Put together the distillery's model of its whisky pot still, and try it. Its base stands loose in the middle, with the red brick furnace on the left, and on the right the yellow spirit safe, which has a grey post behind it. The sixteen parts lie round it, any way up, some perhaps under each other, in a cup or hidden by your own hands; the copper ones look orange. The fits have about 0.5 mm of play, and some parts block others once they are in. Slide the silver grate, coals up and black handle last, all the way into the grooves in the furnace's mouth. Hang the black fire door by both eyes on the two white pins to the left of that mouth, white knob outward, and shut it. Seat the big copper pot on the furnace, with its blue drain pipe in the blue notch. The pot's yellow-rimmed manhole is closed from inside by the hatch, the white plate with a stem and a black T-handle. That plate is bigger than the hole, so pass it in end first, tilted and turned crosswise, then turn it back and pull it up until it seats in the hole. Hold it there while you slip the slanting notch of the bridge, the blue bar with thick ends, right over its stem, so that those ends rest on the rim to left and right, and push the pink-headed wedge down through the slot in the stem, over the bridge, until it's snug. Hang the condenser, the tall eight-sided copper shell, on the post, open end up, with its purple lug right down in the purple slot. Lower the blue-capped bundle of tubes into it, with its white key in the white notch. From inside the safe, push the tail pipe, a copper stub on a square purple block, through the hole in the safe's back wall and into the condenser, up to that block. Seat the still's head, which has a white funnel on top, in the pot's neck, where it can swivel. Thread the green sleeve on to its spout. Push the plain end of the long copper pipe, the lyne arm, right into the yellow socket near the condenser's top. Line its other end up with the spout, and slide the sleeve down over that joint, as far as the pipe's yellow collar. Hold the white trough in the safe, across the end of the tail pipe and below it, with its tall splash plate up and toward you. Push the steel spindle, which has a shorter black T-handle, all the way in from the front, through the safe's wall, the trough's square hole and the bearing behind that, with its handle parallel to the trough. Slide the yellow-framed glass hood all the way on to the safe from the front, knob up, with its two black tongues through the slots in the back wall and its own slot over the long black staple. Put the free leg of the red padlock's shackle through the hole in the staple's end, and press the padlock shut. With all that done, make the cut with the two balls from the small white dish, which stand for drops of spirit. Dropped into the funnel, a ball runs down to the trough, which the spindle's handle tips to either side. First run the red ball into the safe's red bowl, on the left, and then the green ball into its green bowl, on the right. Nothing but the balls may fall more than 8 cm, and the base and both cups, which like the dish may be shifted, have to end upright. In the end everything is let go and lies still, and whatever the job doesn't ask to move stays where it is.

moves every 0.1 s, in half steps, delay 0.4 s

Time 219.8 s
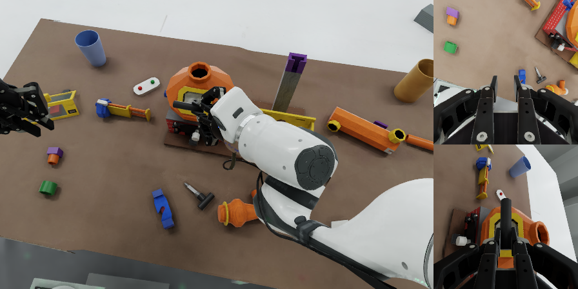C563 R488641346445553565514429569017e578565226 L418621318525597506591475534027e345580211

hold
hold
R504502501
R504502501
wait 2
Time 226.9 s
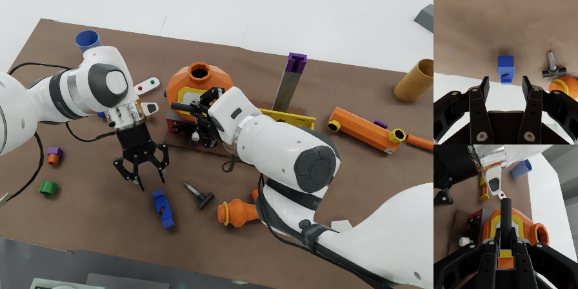C563 R488639343446554564513430570017e579564224 L461679309528569433592499538052e416565259

L493532516
L494524511
L497512507
L501502504
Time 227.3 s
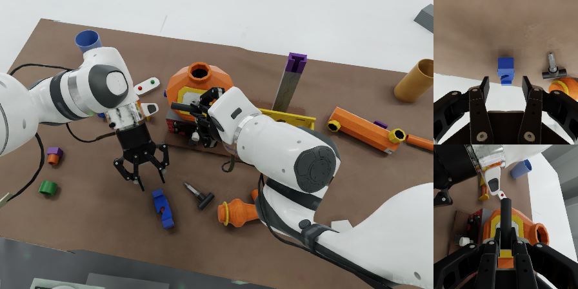C563 R488639343446554564513430570017e579564224 L461681309529569434592499539052e416566259

L503494506
L503490506
L502492502
L500494500
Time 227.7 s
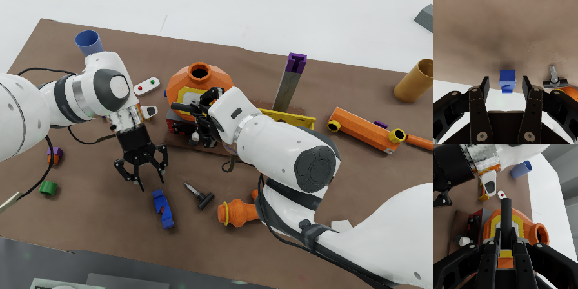C563 R488639343446554564513430570017e579564224 L460685310528570434592501540052e419567260

L499496496
L499496496
L499496496
L499496496
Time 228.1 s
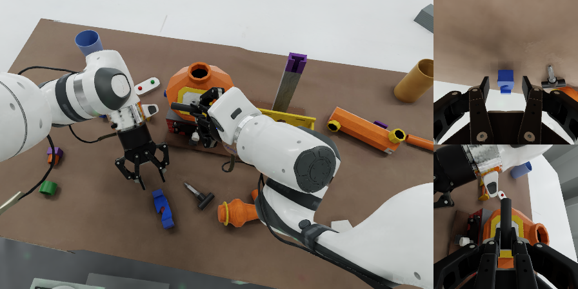C563 R488639343446554564513430570017e579564224 L460685311528570435592500540052e419567261

L499496496
L499496496
L499496496
L500496498
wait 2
L501502494498500498500
L504506489
L505514485
L509518482
L511522480
L511524482
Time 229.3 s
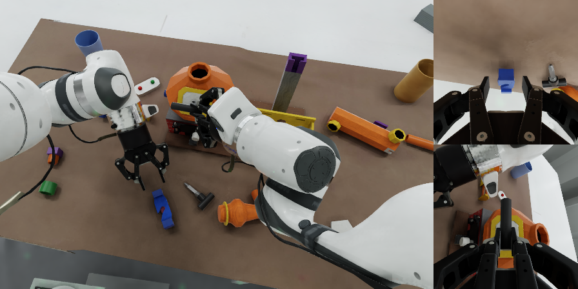C563 R488639343446554564513430570017e579564224 L460684311528570434592501539052e419567261

L509526484
L510528486
L510528486
L508524490
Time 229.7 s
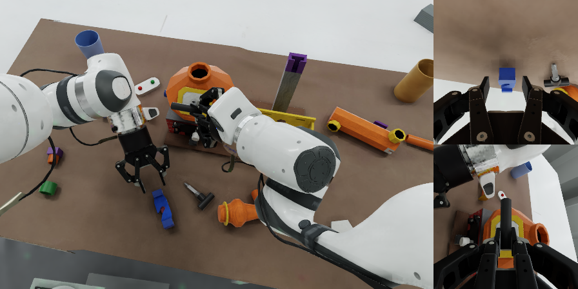C563 R488639343446554564513430570017e579564224 L461685308528569433592501539052e420567261

L507520493
L508518497
L506516497
L506516499
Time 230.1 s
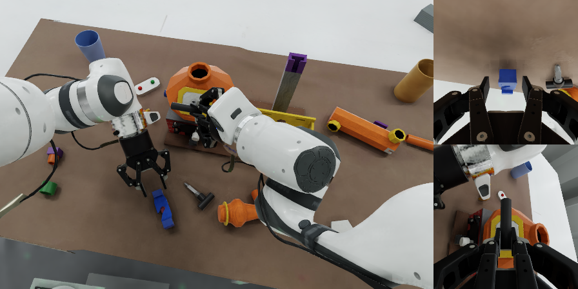C563 R488639343446554564513430570017e579564224 L461687307528568432592501540052e420567260

L506516499
L506512497
L504508497
L502504500
hold
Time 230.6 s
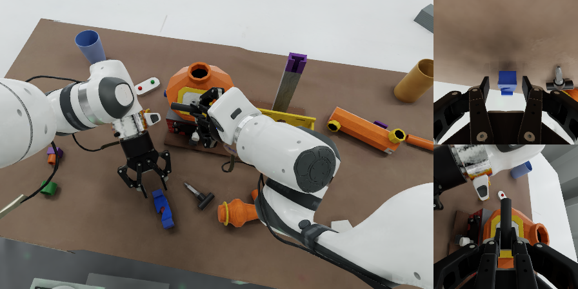C563 R488639343446554564513430570017e579564224 L462688306528568433592501540052e420567260

hold
hold
L498500502500498500460
L498500502500498500460
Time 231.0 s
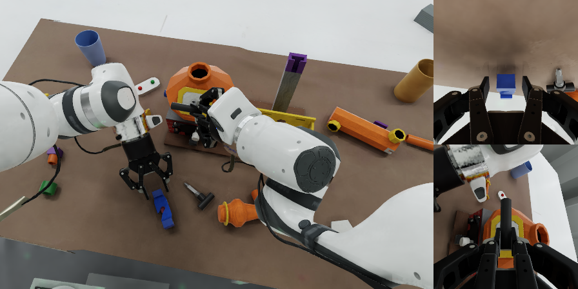C563 R488639343446554564513430570017e579564224 L462689306528569434592500539052e420567260

L498500500500498500460
L496500501500500500465
L498500500500500500473
L498498500500500500473
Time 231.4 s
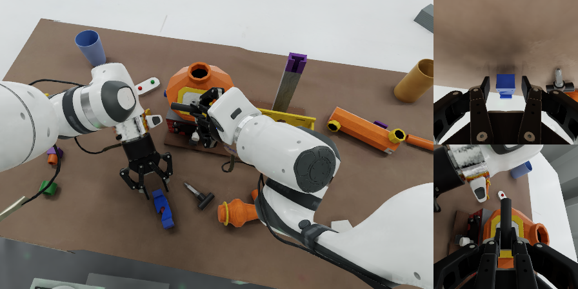C563 R488639343446554564513430570017e579564224 L463689306528569434592500539043e420567260

L498498500500500500473
hold
hold
hold
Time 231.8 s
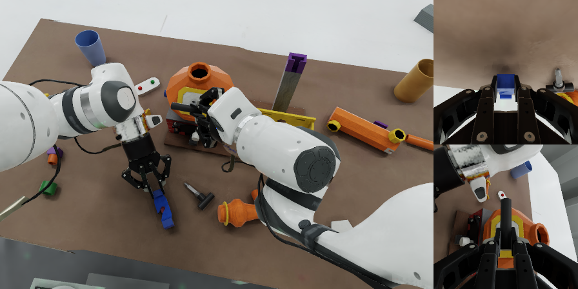C563 R488639343446554564513430570017e579564224 L462689306529569434592500540027e419567260

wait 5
L500486498
L500472498500498500490
L500442500504494497490
L500414500507490495490
L498382502513482492490
L500360500518474489490
L500342498521468484490
L501330496525464479490
L504324497524462475490e276514384
L500326502526462477490e313528379
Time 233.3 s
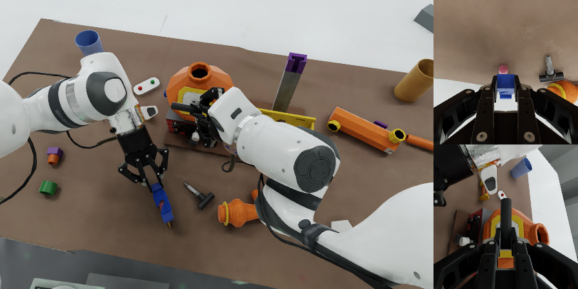C563 R488639343446554564513430570017e579564224 L463680309532572439590497543027e409564256

L495334517527462479490
L491346530529462482490
L491362552528462485490
L490374569528462485490
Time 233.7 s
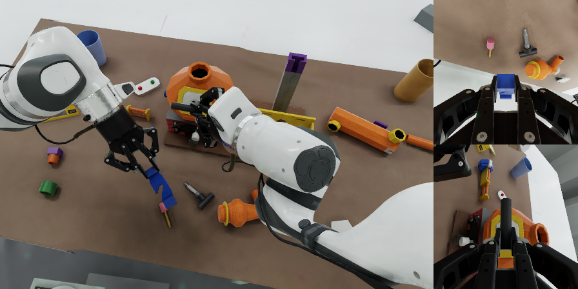C563 R488639343446554564513430570017e579564224 L464657311549574453581483557027e379562245

L488404581524466487490
L487428588521470490490
L490444589517472491490
L493458595515474491490
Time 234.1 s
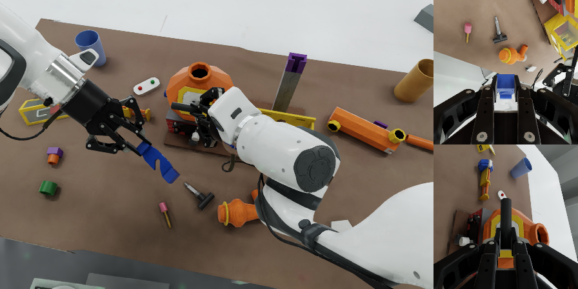C563 R488639344446554564513430570017e579564224 L464634317564572474566465567027e363566232

L494468601514474489490
L495478605514474487490
L498490610514476487490
L500500614514478489490
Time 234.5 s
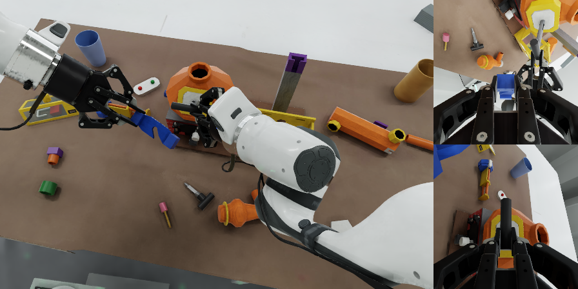C563 R488639344446554564513430570017e579564224 L462625329572569492553453570027e360567228

L504504603515482491490
L510516600515482491490
L514524597517480491490
L521538582517478491490
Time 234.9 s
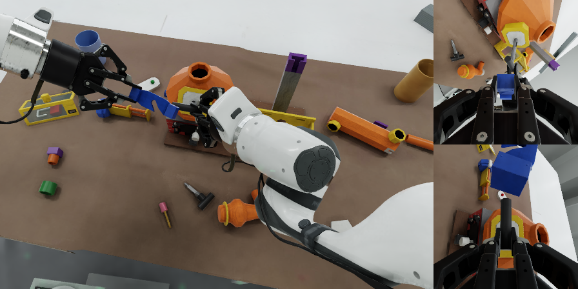C563 R488639343446554564513430570017e579564224 L460622342577564506540445573027e360567230

L528550566517480491490
L532554543515482491490
L531548527513486494490
L524528518509490496490
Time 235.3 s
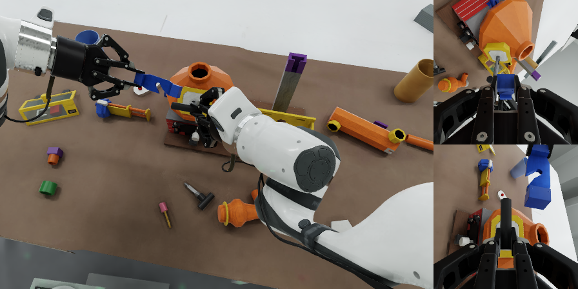C563 R488639343446554564513430570017e579564224 L460626355580557519528437573027e362566236

L519516515509492496490
L517506515509494496490
L515502516509494496490e502502520
L515500514507496495490
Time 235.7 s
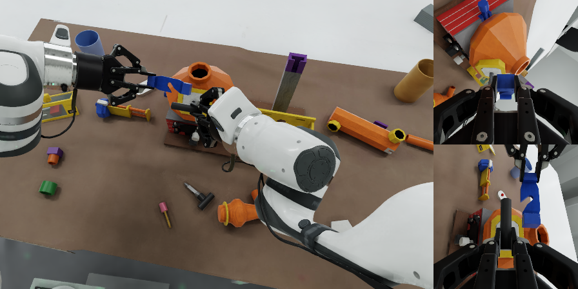C563 R488639343446554564513430570017e579564224 L464636360580553529519432571027e363566243

L512498512506498497490
L511496514506498497490
L509492515506498497490
L511492514506498499490
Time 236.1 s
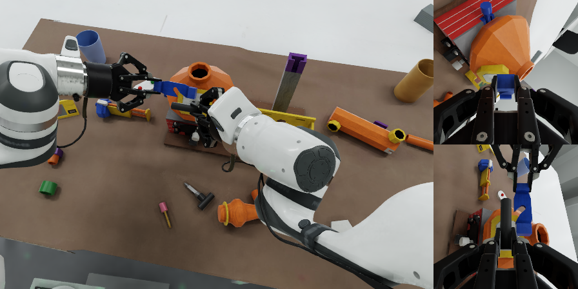C563 R488639343446554564513430570017e579564224 L467640360580551532516431570027e363567247

L511492514506498499490
L509488515506498499490
L507484515506498499490
L503482516506498499490
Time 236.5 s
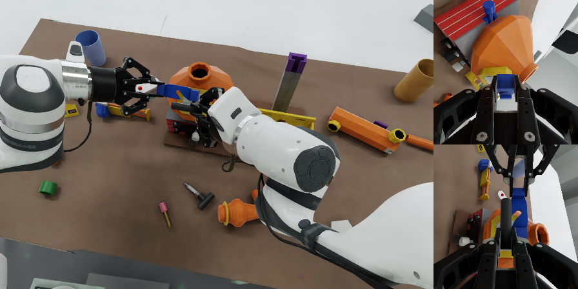C563 R488639343446554564513430570017e579564224 L468643360580550533515431570026e363567249

L503480516506498499490
L503480516506498499490
L503480516506498499490
L505480515
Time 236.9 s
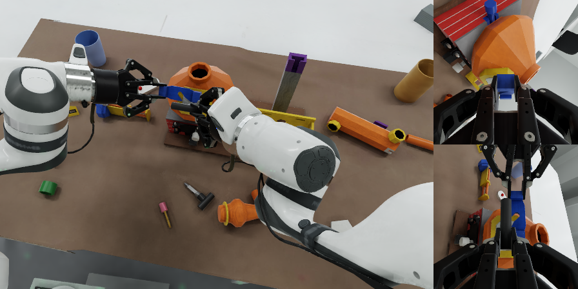C563 R488639343446554564513430570017e579564224 L469644360580551533515431570026e364567250

L504482511
L501486508
L501494504
hold
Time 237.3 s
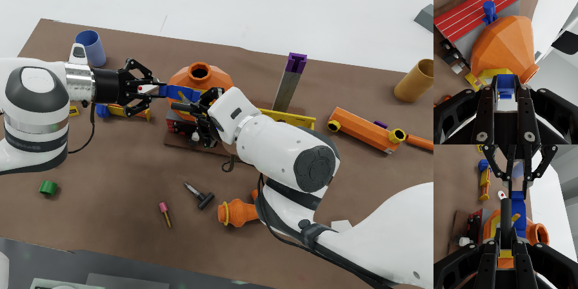C563 R488639343446554564513430570017e579564224 L469644361580550534515430570026e364567250

hold
hold
L502504498
L503506495498500500490
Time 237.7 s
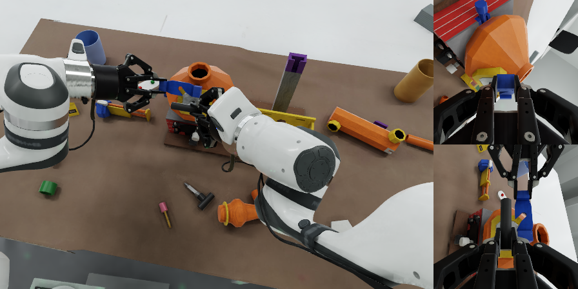C563 R488639343446554564513430570017e579564224 L469642362580549535514429569026e364567251

L507510495
L509512492494500501490
L509514492
L507516493494500503490
L505516495494500503490
L503516495494498503490
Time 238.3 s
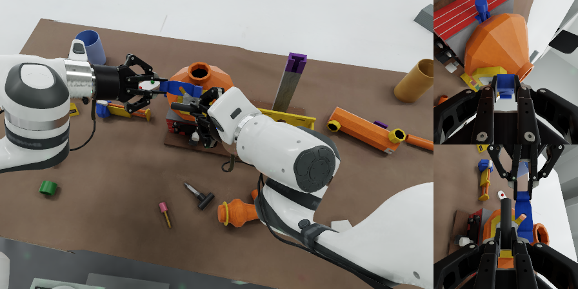C563 R488639343446554564513430570017e579564224 L470641362580549535514429569026e364567251

L501516496494498503490
L500514498
L500514498
L500512498
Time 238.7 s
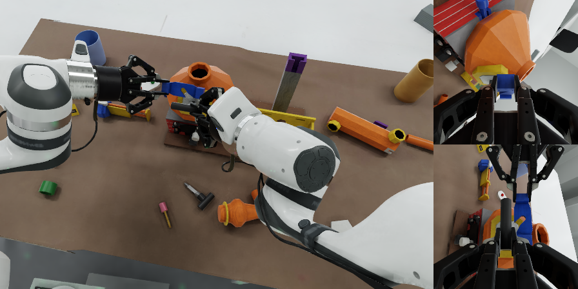C563 R488639343446554564513430570017e579564224 L471642361580549534514429569026e364567251

L500512498
L500508498
L500504498
hold
hold
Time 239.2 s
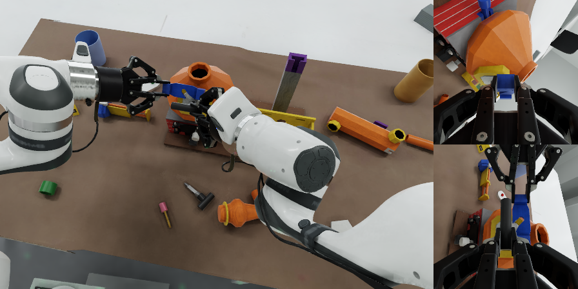C563 R488639343446554564513430570017e579564224 L471643361580550534514430570026e365567251

hold
hold
L502500498
L503502495
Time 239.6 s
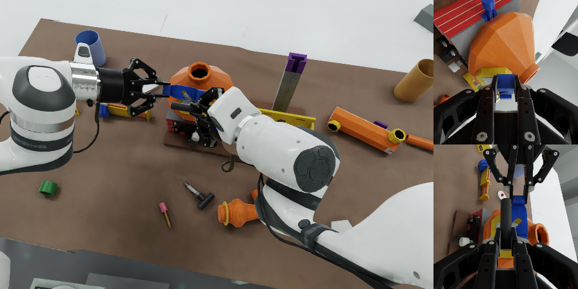C563 R488639343446554564513430570017e579564224 L471644361579551534514431571026e366566251

L507504493
L510508490
L514510487
L514512487
L514512487
L512512490
L512512490
L510512490
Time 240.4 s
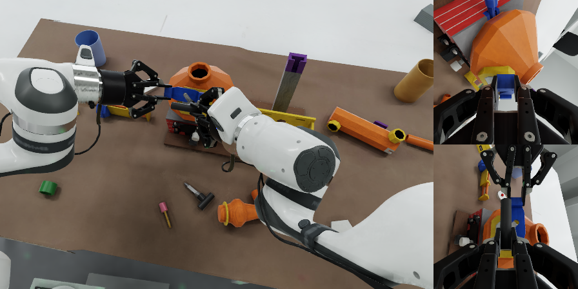C563 R488639343446554564513430570017e579564224 L473645359579552533515432571026e366566252

L507508493
L507508493
L507508493
L505506493
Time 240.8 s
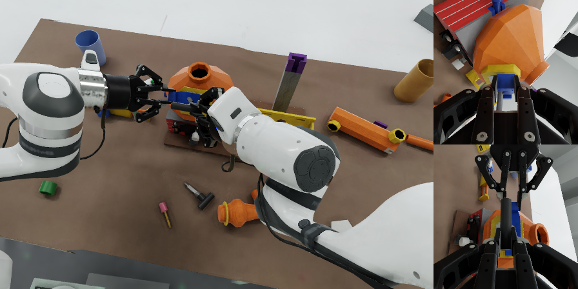C563 R488639343446554564513430570017e579564224 L475647358579552533515432572026e367566253

L505506493
L505504493503502495490
L503502495503502495490
L501500496503502495490
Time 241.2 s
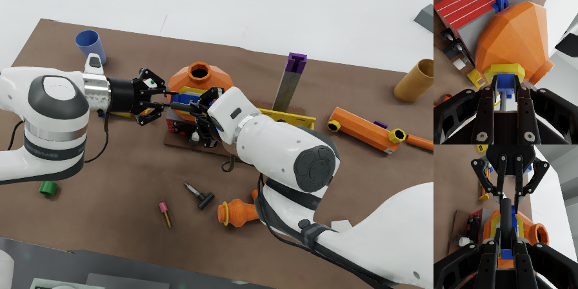C563 R488639343446554564513430570017e579564224 L476648357578553533515432572026e367566254

L501500494503504495490
L501500494503504495490
L501500494503504495490
L501500494503504495490
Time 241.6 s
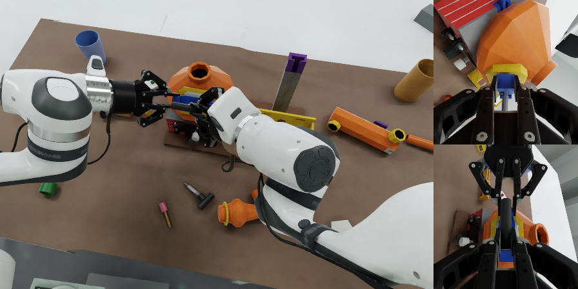C563 R488639343446554564513430570017e579564224 L477649356578553534515432572026e367567255

L501500494503502495490
L501498494
L501498494
L501498494
L501500496
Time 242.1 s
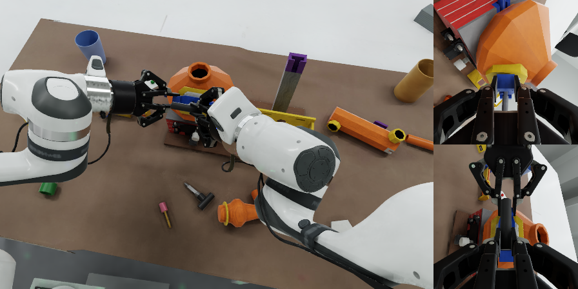C563 R488639343446554564513430570017e579564224 L477649356578552534515432571026e367567255

L502502498
L502506502
L501508506
L501510508
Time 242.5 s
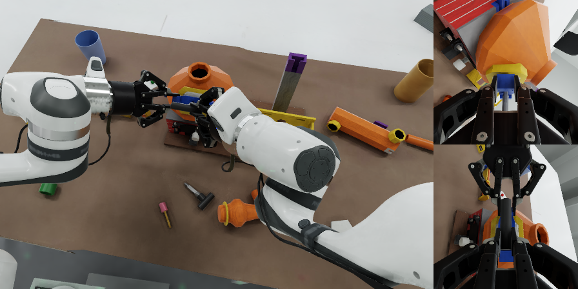C563 R488639343446554564513430570017e579564224 L477649356579551534514431571026e365568256

L502512510
L502510510
L501508508
L501508506
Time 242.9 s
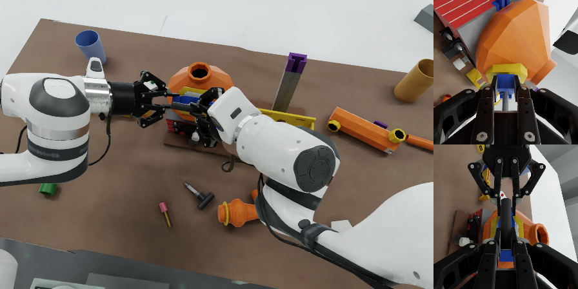C563 R488639343446554564513430570017e579564224 L477649356580550534514431571026e364569257

L501508506
L501508506
L501508506
L501506506
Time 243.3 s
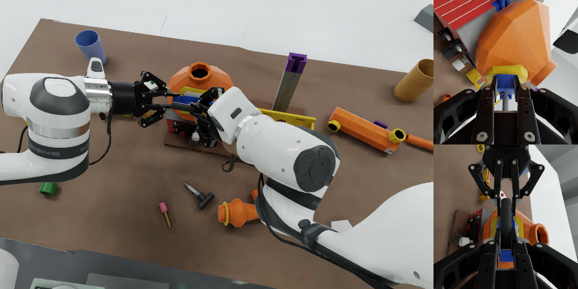C563 R488639344446554564513430570017e579564224 L477650357580549533513431571026e363569258

L501506506
L501506506501500504514
L501506506501500504510
L501506506501500504510
L499504506
L498500511
L496498511
L496498511
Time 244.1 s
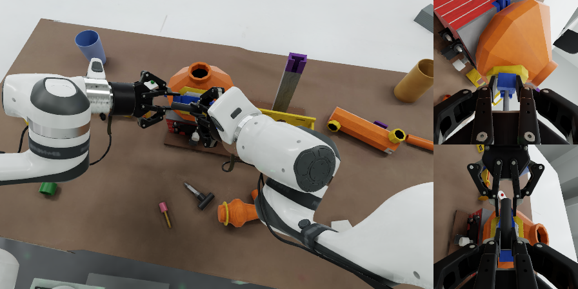C563 R488639344446554564513430570017e579564224 L477650356580549533514431571035e363570258

L496498511
L496496511
L497498507
L499498504
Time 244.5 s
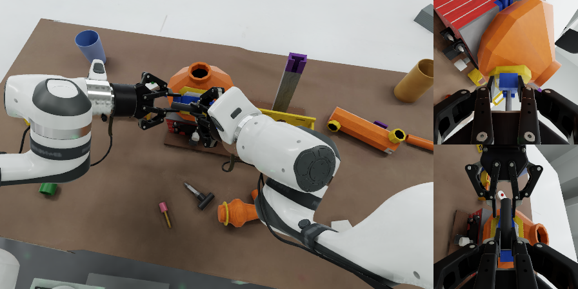C563 R488639344446554564513430570017e579564224 L478651356580550533514431571036e364569259

hold
hold
hold
hold
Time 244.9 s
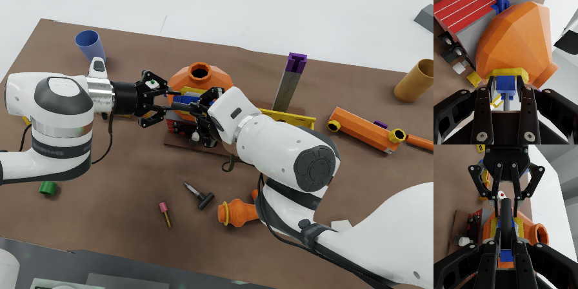C563 R488639344446554564513430570017e579564224 L477651358579551534515430570036e365569259

L501498496
L501498496
L501498496
hold
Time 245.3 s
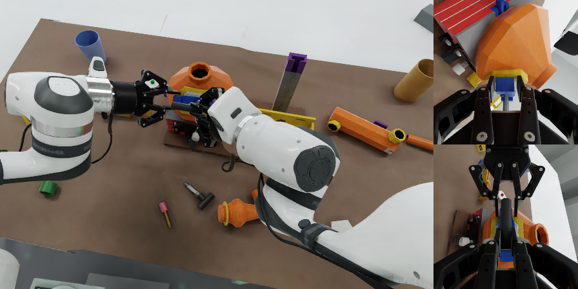C563 R488639344446554564513430570017e579564224 L477651358579551534515430570036e366569258

hold
hold
L493492493
L484488491
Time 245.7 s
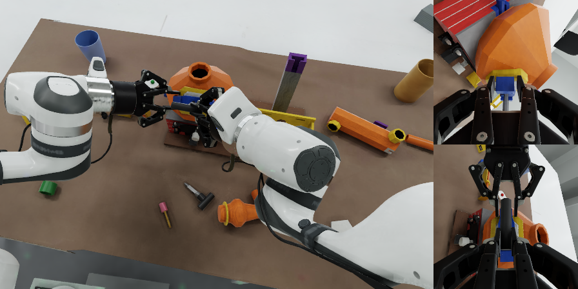C563 R488639344446554564513430570017e579564224 L477651358579551534514431571036e366568258

L466480482498504502500
L453476474497506507500
L442476462492514514507
L438482452489520518507
L444504437484526525506
L454522427481530532500
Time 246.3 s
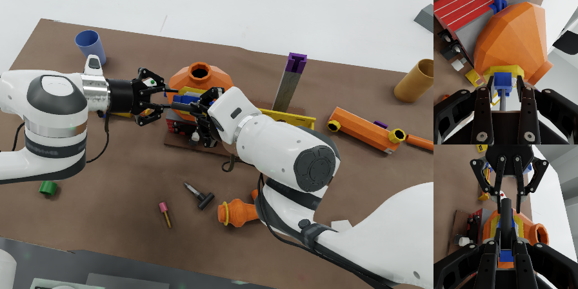C563 R488639344446554564513430570017e579564224 L475648357580550533514431571036e365568254

L470546422479532532500
L484564422479534532500
L492558445487526527500
L495564448487526527500
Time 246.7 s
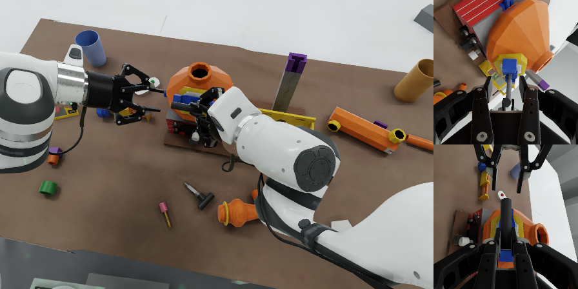C563 R488639344446554564513430570017e579564224 L467643350580557521526437573043e364565241

L494566446485528527500
L492554459486524523500
L489558459486526525500
L488562455484530525500
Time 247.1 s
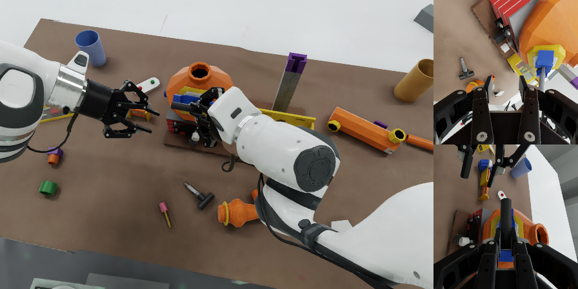C563 R488639344446554564513430570017e579564224 L464649338574568502545448573043e367564237

L487554464488524523500
L487556460486528523500
L487560452486532523500
L491550461489528518500
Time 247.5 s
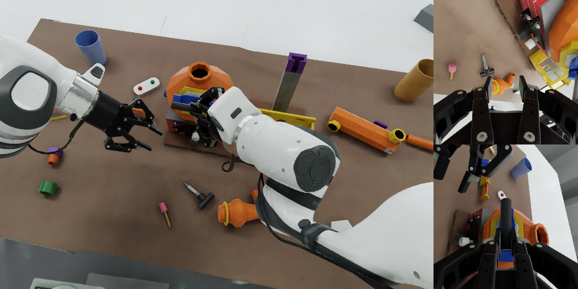C563 R488639344446554564513430570017e579564224 L464657329566574486559460570043e372563240

L490554457487532521500
L489556449486536521500
L489546461489530518500
L493550463487532519500
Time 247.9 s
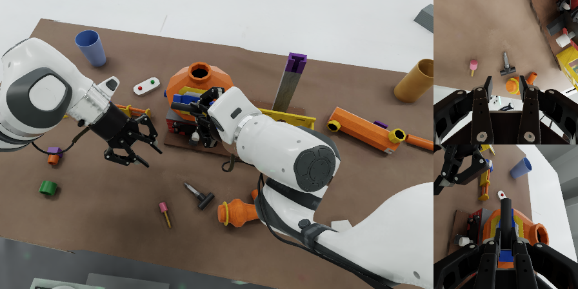C563 R488639344446554564513430570017e579564224 L463665321556577472571472565043e378561243

L496552464487532519500
L496548468489530516500
L500548476490526514500
L501542484494522511500
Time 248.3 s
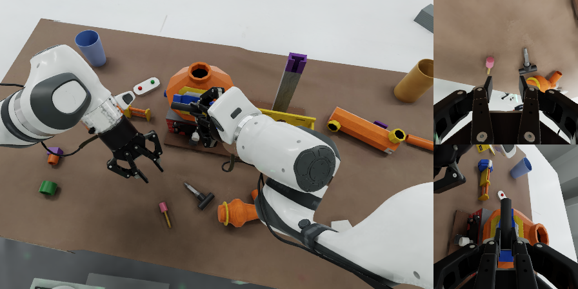C563 R488639344446554564513430570017e579564224 L463671312546578458581484557043e385561247

L502536487495518507500
L504530491495514505500
L505522493496512503500
L505520495496510503500
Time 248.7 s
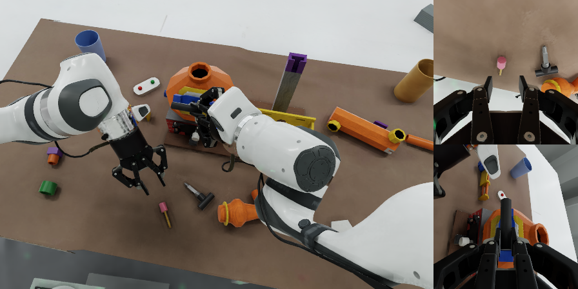C563 R488639344446554564513430570017e579564224 L463677305534578447588494547043e395561250

L505518495498508500500
L507518495498508500500
L507518495500508500500
L506514497500506498500
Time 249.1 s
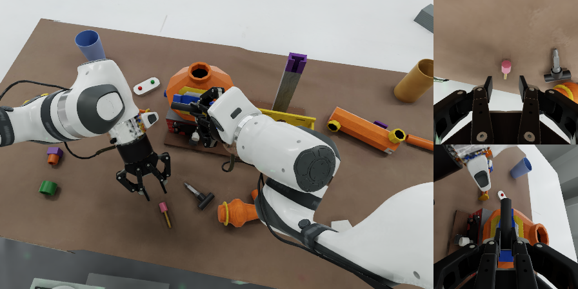C563 R488639344446554564513430570017e579564224 L463682303528577443591499542043e401561252

L504510501
L505508503
L503506504
L503504504
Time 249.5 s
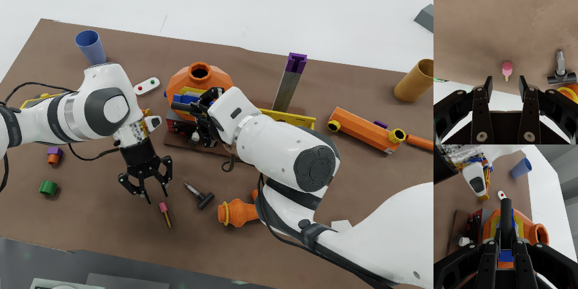C563 R488639344446554564513430570017e579564224 L464684301526577441591500541043e404562253

L503504504
L503504504
L501504504
hold
